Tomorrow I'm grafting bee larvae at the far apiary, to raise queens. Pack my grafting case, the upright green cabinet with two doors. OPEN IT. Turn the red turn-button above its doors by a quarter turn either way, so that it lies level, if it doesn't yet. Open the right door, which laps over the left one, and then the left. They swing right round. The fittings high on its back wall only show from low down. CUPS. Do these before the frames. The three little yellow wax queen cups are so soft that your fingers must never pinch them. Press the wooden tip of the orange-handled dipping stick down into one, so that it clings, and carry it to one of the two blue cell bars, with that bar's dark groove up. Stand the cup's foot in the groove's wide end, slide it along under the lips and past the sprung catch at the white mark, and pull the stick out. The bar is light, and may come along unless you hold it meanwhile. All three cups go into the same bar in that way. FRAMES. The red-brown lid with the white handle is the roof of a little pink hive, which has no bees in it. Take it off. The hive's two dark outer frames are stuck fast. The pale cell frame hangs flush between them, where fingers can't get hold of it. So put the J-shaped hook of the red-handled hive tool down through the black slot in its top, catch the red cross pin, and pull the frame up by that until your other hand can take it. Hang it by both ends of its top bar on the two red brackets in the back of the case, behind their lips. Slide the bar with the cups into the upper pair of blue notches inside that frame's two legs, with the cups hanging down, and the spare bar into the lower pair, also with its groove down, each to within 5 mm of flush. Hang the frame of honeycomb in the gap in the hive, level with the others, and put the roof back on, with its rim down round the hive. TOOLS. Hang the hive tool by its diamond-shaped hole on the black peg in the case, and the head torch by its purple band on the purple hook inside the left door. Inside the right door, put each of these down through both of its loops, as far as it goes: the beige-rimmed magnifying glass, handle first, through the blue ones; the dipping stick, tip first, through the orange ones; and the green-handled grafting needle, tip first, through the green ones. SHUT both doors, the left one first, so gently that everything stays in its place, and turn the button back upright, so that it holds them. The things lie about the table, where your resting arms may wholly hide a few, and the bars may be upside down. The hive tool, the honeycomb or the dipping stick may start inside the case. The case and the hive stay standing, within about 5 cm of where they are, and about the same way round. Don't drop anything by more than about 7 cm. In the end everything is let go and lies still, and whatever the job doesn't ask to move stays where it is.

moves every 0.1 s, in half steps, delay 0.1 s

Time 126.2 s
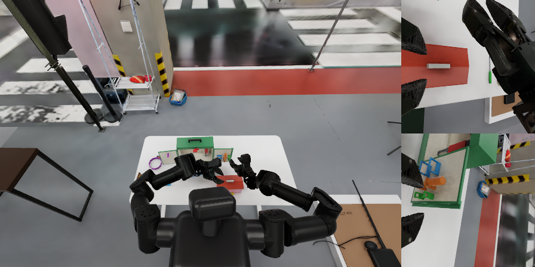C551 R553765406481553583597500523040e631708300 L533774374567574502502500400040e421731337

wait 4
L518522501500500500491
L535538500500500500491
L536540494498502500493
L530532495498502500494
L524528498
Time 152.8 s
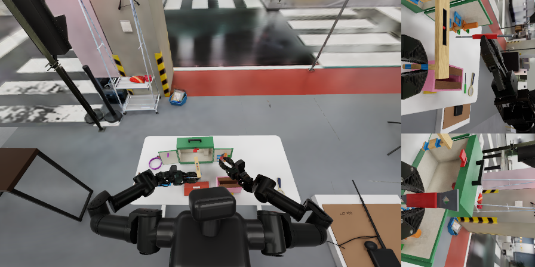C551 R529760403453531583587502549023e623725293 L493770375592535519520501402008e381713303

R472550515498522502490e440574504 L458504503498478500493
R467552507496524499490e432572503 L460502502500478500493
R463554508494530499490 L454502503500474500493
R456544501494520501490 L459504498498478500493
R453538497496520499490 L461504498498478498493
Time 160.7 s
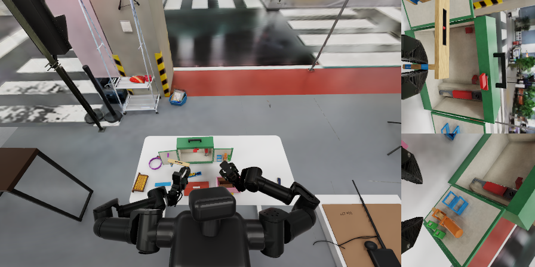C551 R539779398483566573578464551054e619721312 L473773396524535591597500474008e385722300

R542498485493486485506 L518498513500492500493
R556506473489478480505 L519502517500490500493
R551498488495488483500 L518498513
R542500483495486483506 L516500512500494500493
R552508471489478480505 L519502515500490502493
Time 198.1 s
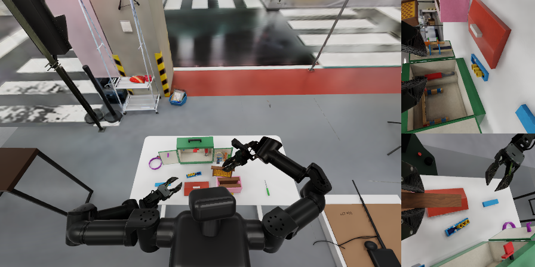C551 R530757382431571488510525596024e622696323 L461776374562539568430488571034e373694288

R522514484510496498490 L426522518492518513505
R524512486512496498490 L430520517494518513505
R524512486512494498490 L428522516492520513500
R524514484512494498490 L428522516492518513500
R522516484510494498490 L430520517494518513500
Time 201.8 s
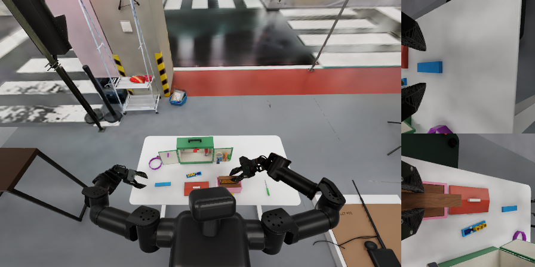C551 R543773374433574499498500600024e631697307 L401800380564577503496500600051e382707312

R500512498
R500514500
R500512500
R500512500
R500514500
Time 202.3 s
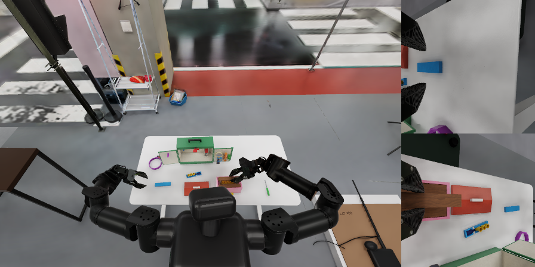C551 R543776374433574499498500600024e631698307 L401800380564577503496500600051e382707312

R500514498
R498512498
R498512500
R500512500
R500512500
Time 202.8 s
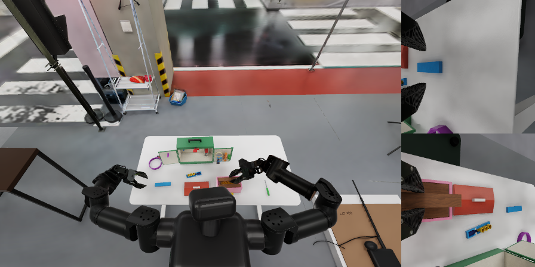C551 R543780374433574499498500600024e630700308 L401800380564577503496500600051e382707312

R500514500
R498512498
R500512498
R500512500
R500514500
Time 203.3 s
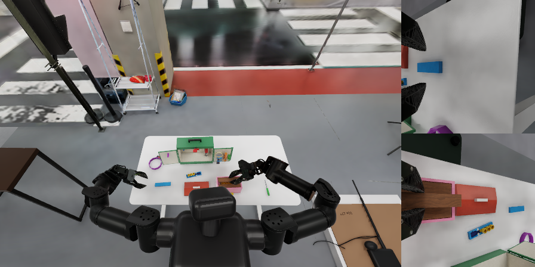C551 R543783374433574499498500600024e630701308 L401800380564577503496500600051e382707312

R500514500
R498514498
R500512500
R500510498
R500512500
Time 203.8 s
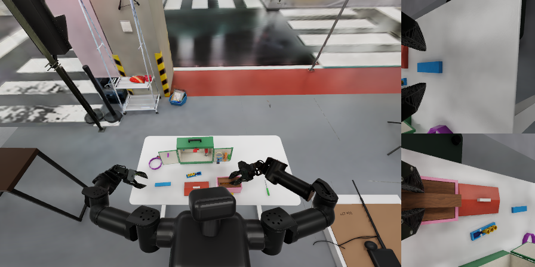C551 R543786374433574499498500600024e629702309 L401800380564577503496500600051e382707312

R498512500
R500514500
R500514500
R500512498
R498506498
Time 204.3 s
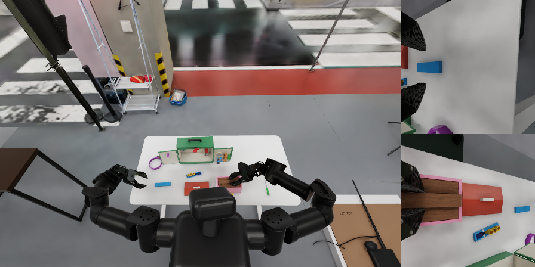C551 R543790374433574499498500600024e628703310 L401800380564577503496500600051e382707312

R500504498
R500500500
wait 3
R500500500500500500504 L520522501500500500492
L541544502500498500492
L540540496498500498494
R500500500500500500514 L534534495498502498493
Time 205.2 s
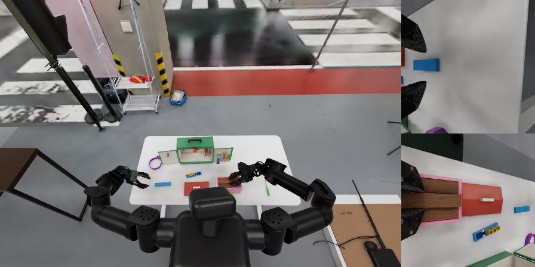C551 R543790374433574499498500600024e628704310 L406804380564576504495500600045e383708313

R500500500500500500511 L533538501500500500495
R500500500500500500511 L532540499
R500500500500500500505 L528536496
R508492501 L514522498
R514484500 L504508497
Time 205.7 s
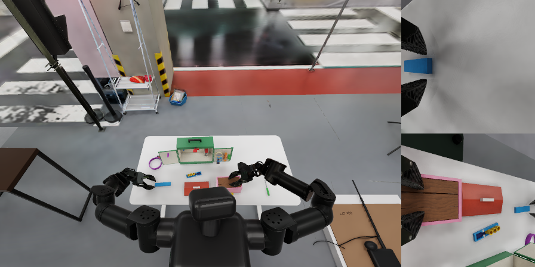C551 R543790374433574498498500600035e628703310 L413812381565576503495500600040e385712315

R523474502
R523470504
R521472505
R517476503
R512480502
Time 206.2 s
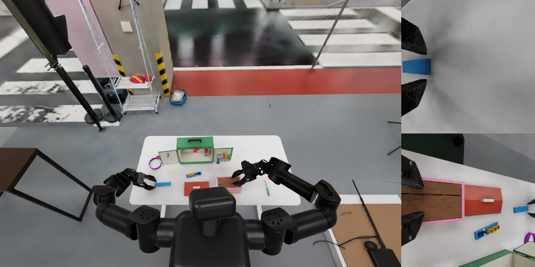C551 R548785374433575498498501600036e630701307 L413813380565576503495500600040e386713315

R511484502
R509484503
R511484502
R511484502
R509488503
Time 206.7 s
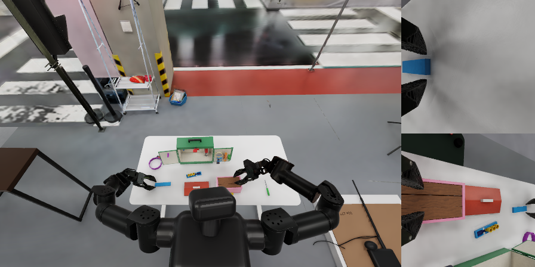C551 R550782374433575498498501600036e631699305 L413813380565576503495500600040e385712315

R503492504 L500500500500500500460
R500494502 L500500500500500500460
R500496502 L500500500500500500469
R500496502 L500500500500500500475
R502496502 L500500500500500500475
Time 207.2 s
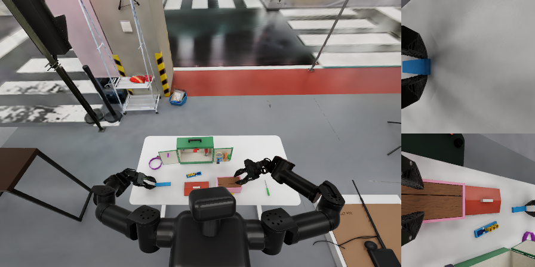C551 R551781374433574498498500600036e632699305 L413813380565576503495500600025e385712315

R502496502 L500500500500500500475
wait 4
R492494501512502500500 L506472499
R484490501524506500500 L510442500
R481492495522504500500 L511432504
R480494491522504498500 L534444507502498502490
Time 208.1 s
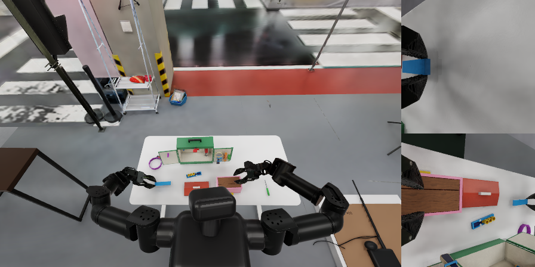C551 R549779376433574509501489599036e633697301 L414807380564577503494501600025e382707312

R479494495526506498500 L556454505
R482496491522504498500 L558460505502502500490
R482496491520504499500 L554464506500500502490
R481494493524506500500 L560464507
R480494491522504500500 L562462506502500502490
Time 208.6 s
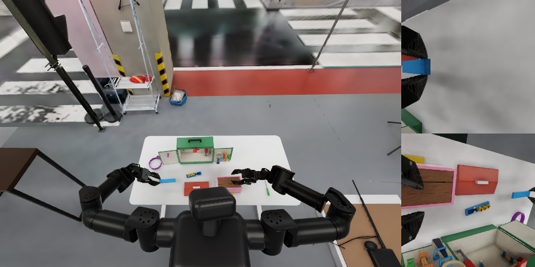C551 R545776376435570529506466594036e635694295 L426797381562578504492501600025e378700307

R480496489520504499500 L560466507
R481494493524506498500 L564464506500500502490
R480496491522504498500 L559466505
R482496491520504501500 L562464506502500502490
R481494493524506500500 L564464506
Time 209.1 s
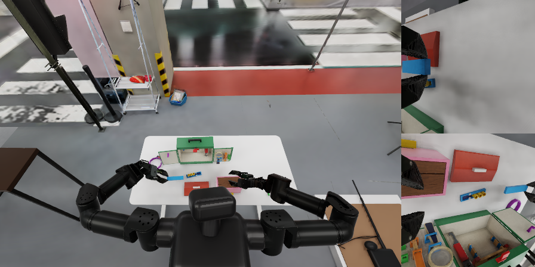C551 R540773376438562547510446583036e636694291 L440790382560580505491501600025e378697307

R482498491520506499500 L561464504500500502490
R480496489520504499500 L562466506
R479492495526506500500 L568464507500500502490
R478496491520504501500 L564466506
R478498487520504501500 L565464504502502502490
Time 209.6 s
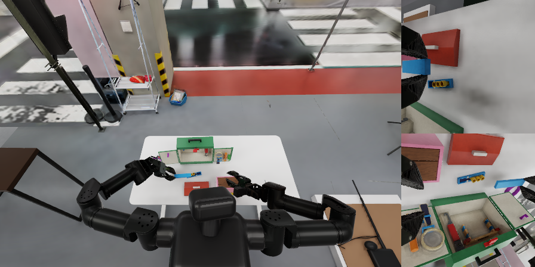C551 R536770377441549564514428568036e635696290 L454782383557582505489501599025e379696311

R479494495524506500500 L566464506500500502490
R476498490520504499500 L565464504e515512530
R478496491522504498500 L564466506502500502490e518514534
R476494492524506500500 L567468503500500502490
R478498489520504501500 L567468499500502502490
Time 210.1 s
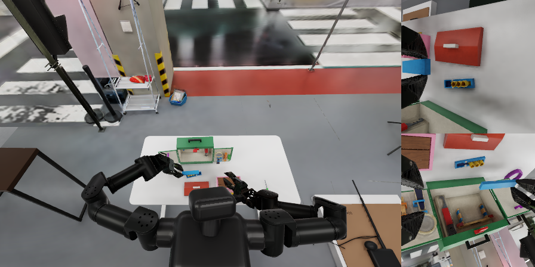C551 R532767377446534577516414549036e634702293 L469775385555583506488500599025e382697318

R478498491520504501500 L564466506
R481496495524506498500 L568464505500500502490
R479500493520504499500e481550505 L563466504
R479498493520504501500e478552502 L565464504500500502490
R483494497524508500500 L561466504
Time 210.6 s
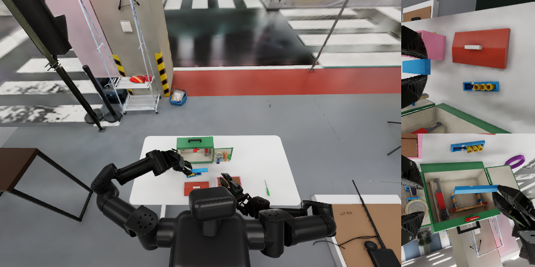C551 R527764376449516585517406528036e630713296 L483767385552585507486501599025e389697329

R483498495520506499500 L562466506
R489506494510502498500 L535480506
R491502497510502498500 L529484503500500502490
R491498497512502500500 L527484504
R489502494508502501500 L535480502
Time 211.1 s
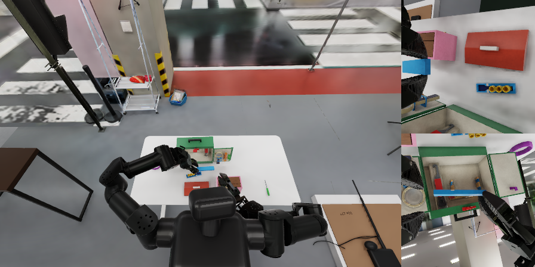C551 R524762377453503588517402513036e625721298 L494762386551586507486500599025e397697337

R493502497508502499500 L525486504
R491500497506502501500 L521490503
R495502497506502499500 L517490503500498500490
R493502497 L516490501
R495502497504500499500 L518490501
